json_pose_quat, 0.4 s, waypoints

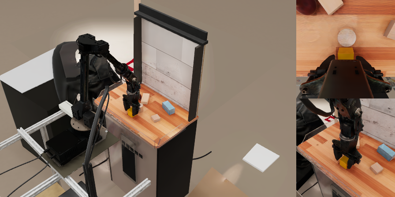R 228 1 30, -2 1 -100, -2 -100 0, 42. Camera -494 -809 975, 55 54 -63, 70 -71 0
{"arm": {"position": [0.228, 0.001, 0.030], "rotation": [0.002, -1.000, 0.009, 0.011], "gripper": 0.042}}

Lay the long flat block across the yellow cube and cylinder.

{"arm": {"position": [0.268, 0.008, 0.061], "rotation": [0.003, -0.992, -0.124, 0.002]}}
